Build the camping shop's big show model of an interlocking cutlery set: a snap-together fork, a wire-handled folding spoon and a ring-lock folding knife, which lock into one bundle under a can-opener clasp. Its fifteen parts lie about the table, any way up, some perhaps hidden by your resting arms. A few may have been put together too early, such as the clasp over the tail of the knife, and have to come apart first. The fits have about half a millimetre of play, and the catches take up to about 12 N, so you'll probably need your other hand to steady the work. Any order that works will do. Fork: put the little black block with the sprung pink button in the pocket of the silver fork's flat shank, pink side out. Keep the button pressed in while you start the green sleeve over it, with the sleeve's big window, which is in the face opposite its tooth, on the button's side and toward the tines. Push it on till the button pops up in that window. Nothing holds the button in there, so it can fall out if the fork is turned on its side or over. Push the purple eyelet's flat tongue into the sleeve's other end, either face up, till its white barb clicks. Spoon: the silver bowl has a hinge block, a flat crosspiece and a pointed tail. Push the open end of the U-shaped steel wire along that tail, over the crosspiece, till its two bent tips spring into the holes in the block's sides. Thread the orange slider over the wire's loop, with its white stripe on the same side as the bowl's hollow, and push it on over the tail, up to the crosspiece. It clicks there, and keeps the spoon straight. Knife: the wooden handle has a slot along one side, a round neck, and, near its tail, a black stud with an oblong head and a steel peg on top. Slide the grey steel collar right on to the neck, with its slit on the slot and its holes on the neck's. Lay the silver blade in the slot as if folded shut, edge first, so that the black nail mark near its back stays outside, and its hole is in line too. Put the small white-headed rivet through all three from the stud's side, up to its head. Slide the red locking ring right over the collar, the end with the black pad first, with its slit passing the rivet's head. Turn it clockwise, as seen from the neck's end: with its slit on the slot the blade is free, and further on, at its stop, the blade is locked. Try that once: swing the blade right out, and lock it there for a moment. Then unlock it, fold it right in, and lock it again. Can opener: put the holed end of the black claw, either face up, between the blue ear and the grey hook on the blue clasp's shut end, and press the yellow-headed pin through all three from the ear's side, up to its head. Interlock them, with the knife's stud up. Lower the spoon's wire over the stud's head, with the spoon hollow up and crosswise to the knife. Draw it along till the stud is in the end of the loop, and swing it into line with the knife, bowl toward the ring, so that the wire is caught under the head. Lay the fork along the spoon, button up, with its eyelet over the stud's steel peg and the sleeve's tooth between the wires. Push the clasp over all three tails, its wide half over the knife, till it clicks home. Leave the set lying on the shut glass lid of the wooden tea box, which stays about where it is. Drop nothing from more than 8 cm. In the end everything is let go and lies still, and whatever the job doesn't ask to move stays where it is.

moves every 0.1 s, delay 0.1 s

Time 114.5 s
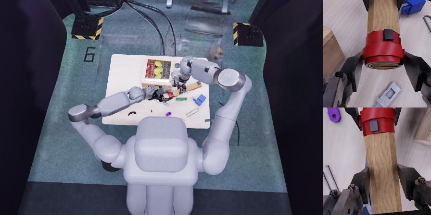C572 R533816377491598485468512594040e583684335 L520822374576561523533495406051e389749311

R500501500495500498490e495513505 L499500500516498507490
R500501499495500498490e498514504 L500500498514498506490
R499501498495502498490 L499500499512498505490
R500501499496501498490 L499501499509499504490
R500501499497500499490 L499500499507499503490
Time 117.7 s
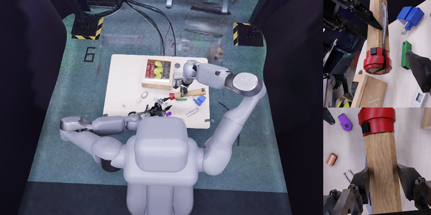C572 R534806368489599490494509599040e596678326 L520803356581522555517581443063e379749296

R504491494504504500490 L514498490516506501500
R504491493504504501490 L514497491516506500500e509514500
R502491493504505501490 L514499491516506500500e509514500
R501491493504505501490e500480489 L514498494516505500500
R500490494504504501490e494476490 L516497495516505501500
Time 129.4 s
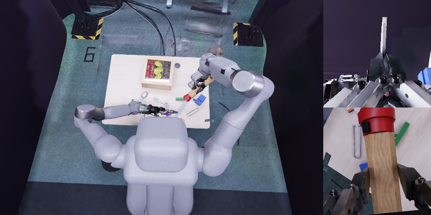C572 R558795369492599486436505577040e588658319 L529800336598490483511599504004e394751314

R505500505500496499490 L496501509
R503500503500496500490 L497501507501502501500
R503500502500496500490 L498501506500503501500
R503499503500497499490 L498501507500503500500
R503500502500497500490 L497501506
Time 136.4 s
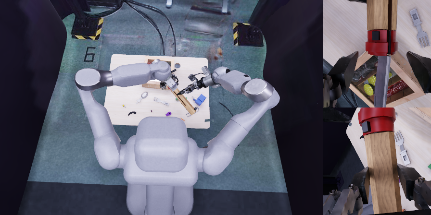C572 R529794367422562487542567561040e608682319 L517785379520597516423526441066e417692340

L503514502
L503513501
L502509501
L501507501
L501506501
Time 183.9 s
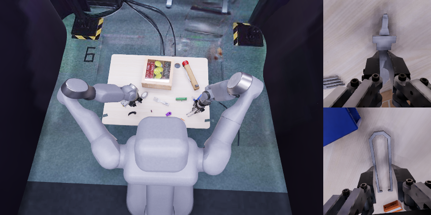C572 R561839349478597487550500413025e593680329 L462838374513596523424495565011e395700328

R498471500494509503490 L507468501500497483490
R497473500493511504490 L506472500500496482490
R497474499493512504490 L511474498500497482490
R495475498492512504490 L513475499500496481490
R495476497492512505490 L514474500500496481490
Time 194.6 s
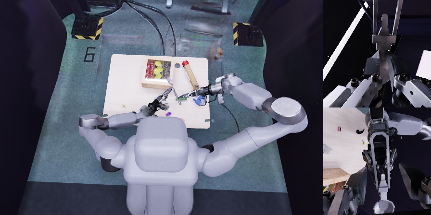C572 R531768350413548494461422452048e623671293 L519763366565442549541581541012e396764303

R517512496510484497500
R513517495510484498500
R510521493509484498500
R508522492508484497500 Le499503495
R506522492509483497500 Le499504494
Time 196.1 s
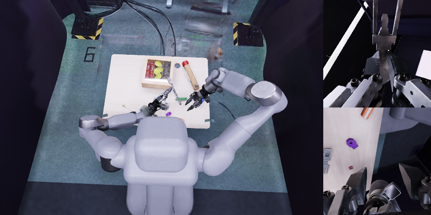C572 R542798343445575462519467407048e611675314 L519763366565442549541581541012e396765302

R500523490509483497500
R499522490509483497500
R499523489508484497500
R499523490508483498500 L500500500e499503495
R499523490509483498500 Le499503495
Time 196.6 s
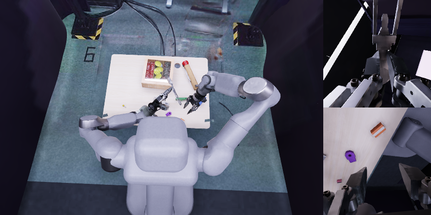C572 R543811340462585463547484413048e604675320 L519763366565442549541581542012e396765302

R498523490509484497500 L499501500
R498523488509483497500
R498523489509483497500
R498523489508484497500
R498522489508484497500e487505510
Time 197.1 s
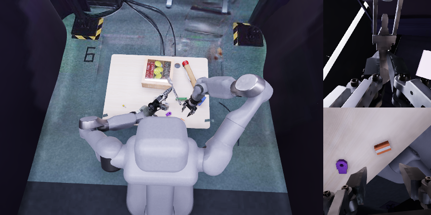C572 R542822338477593471570495429048e597676324 L519763366565442549541581541012e396766301

R498519490507486497500
R498514491505490498500
R499512493503493499500
R499510494502496499500e481498508
R500509495501497499500e478496508
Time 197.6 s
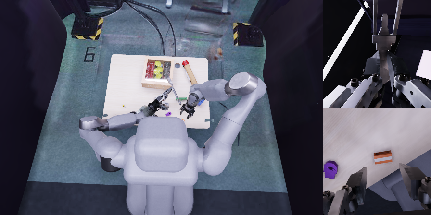C572 R540829336483596477580500440048e592677328 L519763366565442549541581541012e396766301

R503508495501497498500
R503507496501498498500
R501507495500498499500
R501507496500497499500e482498506
R501506497e480496506
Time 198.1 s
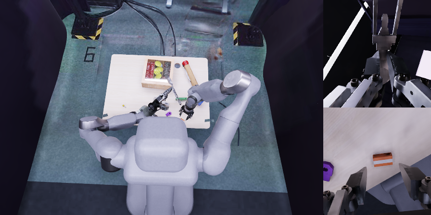C572 R540832335485596478582500443048e587677330 L519763366565442549541581541012e396766301

R503503498
R503502499
hold
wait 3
R500506497
R499511496
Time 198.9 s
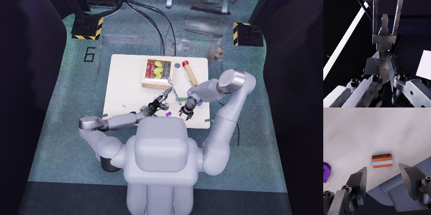C572 R540834334486596478583499444048e582677332 L519763366565442549541581541012e396766301

R499509497
R499508498
R498508499e491504504
R498509498e490504504
R500506498
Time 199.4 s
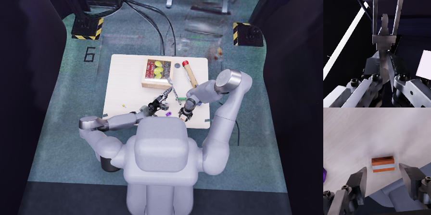C572 R539838333486596478583499445048e580680334 L519763366565442549541581541012e396766301

R500506498
R499507498
R500506498
R500503499
R500502500
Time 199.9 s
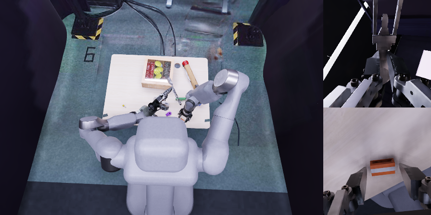C572 R539840332486596477583499444048e579682335 L519763366565442549541581541012e396766301

hold
hold
hold
hold
R500501501501500500460
R500501501501500500460
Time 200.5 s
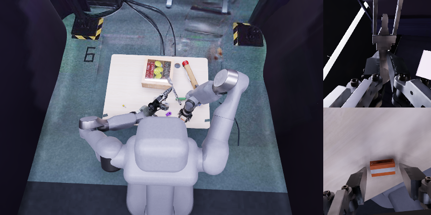C572 R538841333485596478583500444039e579682335 L519763366565442549541581541012e396766301

R502501499500500499461
R502500498500500499468
R503500498500500499468
R502500498499500500468
R502500498
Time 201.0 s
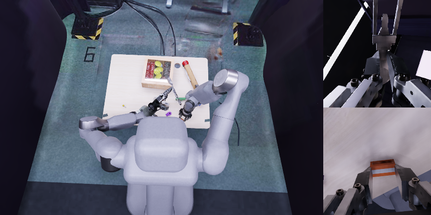C572 R538841333486597478583500444032e579682335 L519763366565442549541581541012e396766301

R502501499
R502500499
R502500499
R502500499
R502500499
R502500499
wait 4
R500488499500501500490
R500476499499502501490
R498468501496508505490
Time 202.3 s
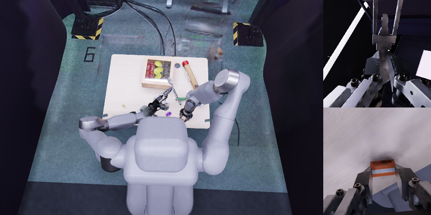C572 R539838332486596477583499444032e581680334 L519763366565442549541581541012e396766301

R498467501494514507490
R500467501493516508490
R499467499492515509490
R500468499493516508490
R501468499493516508490
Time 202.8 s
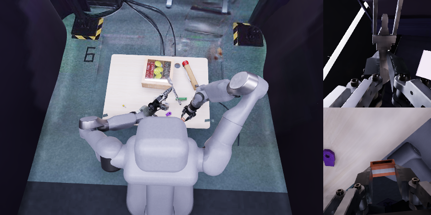C572 R539822330467590471567500426032e594672324 L519763366565442549541581541012e396766301

R500467497492516508490
R500468499493516508490e539498469
R500468498493515508490e542501466
R498467499493516509490
R497467500493516509490
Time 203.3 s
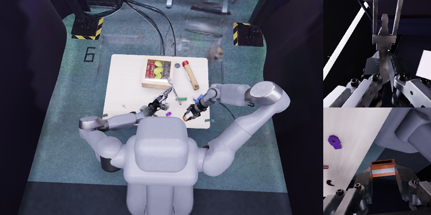C572 R540807327447579470544495410032e611670310 L519763366565442549541581541012e396766301

R498467499493516509490
R499467500493516508490e534506460
R499467500492516508490e534510457
R495465503493516510490
R496466504493516509490
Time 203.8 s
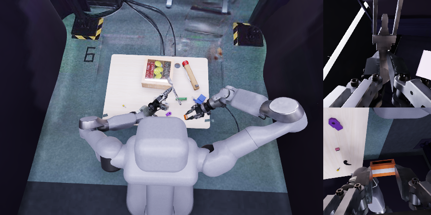C572 R539789326427564478516485402032e625672290 L519763366565442549541581541012e396766301

R495468507493516508490
R494469510493515508490e519511465
R491472515493515508490e517516472
R487475521493516509490
R492486514476521503490
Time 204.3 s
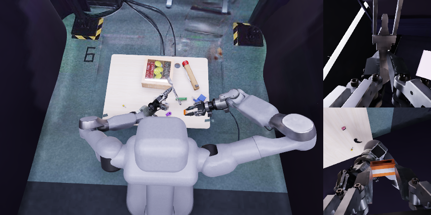C572 R536775331414550493491471405032e632675277 L519763366565442549541581541012e396766301

R498496505459526497490
R501501499453525495490e495492505
R501502499453525495490e496495504
R498500505474515498490
R498501506494504499490
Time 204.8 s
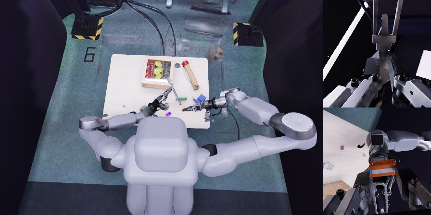C572 R535774331412548494459419458032e631673278 L519763366565442549541581541012e396766301

R497499508
R497498508500502499490e504508497
R497499507e505509496
R496497506
R497498505
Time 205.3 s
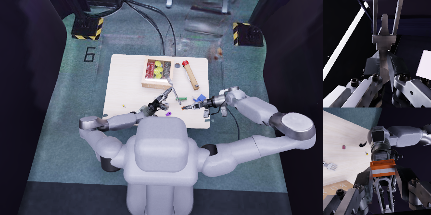C572 R534773334412548496457419459032e632675278 L519763366565442549541581541012e396766301

R499499504
R500500502
hold
hold
hold
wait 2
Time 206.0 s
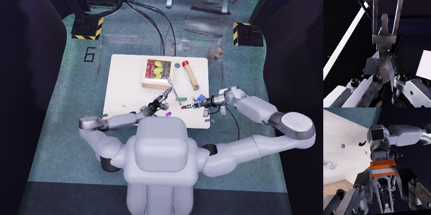C572 R534773335412548496457419459032e632675279 L519763366565442549541581541012e396766301

hold
R498501502
R497502504501500501490
R497504504
R498504504502500500490
R499502503
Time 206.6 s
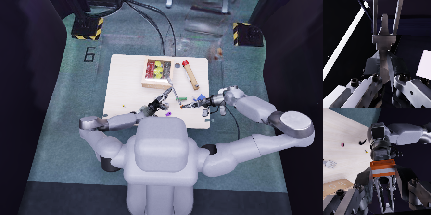C572 R533774336412548497458420458032e631675280 L519763366565442549541581541012e396766301

R499501501
hold
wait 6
R499500501
R499500502
R499499503
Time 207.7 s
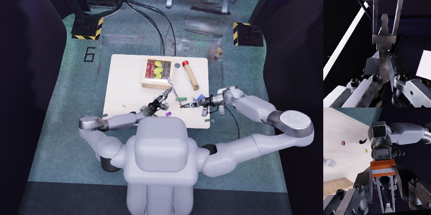C572 R532774337412548497458420457032e631676281 L519763366565442549541581541012e396766301

R499499503
R499500502
R499500502
R499500502
R499500502
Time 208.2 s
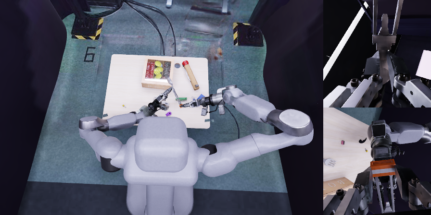C572 R531774338412548497458420457032e631675282 L519763366565442549541581541012e396766301

hold
hold
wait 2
R500499503 L501500499
R500497505 L501500498
R499497505 L501500498
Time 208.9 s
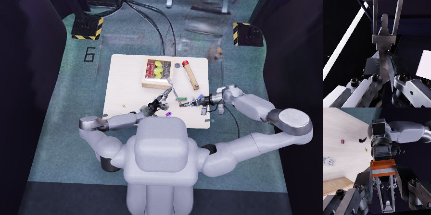C572 R531774339412548497458420457032e630675283 L519763366565442549541581541012e396766301

R498497505 L501500498
R498497505 L501500498
R498497504 L501500499
R497497506 L500500500
R496497508
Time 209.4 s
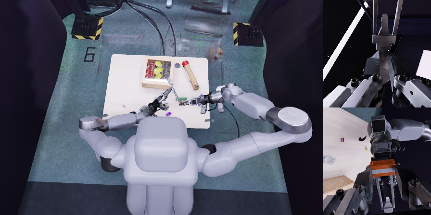C572 R530773341412548497458420457032e629674285 L519763365565442549541581541012e396766301

R496497508
R496497508
R497496508
R497496508
R496496508
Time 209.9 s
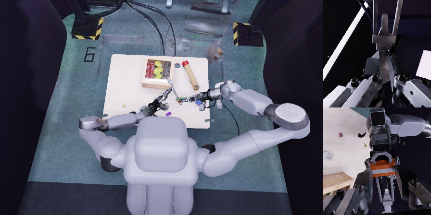C572 R529772345412548498457420457032e628673288 L519763365565442549541581541012e396766301

R496497508
R496497507
R495497508e492494509
R495497508e491494510
R496497508
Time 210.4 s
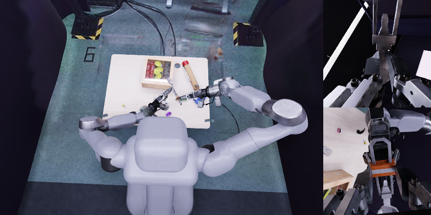C572 R526770349412548498457420457032e625672292 L519763365565442549541581541012e396766301

R496497508
R495497508
R495497508
R496497508 Le499502495
R497497507 L500500500e499503495
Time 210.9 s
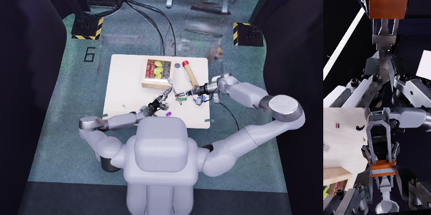C572 R524769353412548497457420457032e622671296 L519763365565442549541581541012e396766300

R497497506 L500500499
R498498505
R498498505
R498497505
R498497506
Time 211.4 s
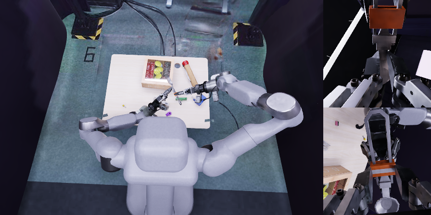C572 R523769355412548497457420457032e620670298 L519763366565442549541581541012e395767299

R498497505e494495504
R498497505e494495504
R500498503
R500497503 L501500499
R500498503
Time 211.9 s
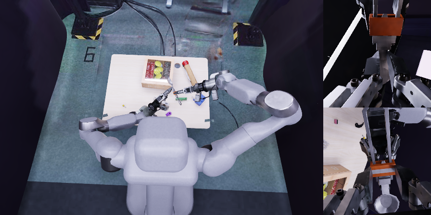C572 R522769356412548497457420458032e619669300 L519763365565442549541581541012e395767299

R500498503
R501498502 L501500500
R501498501 L500499501
hold
R501498501
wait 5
L500501500499499500514
L500501500499499500514
L500501500500500500512
L499500501500500500505
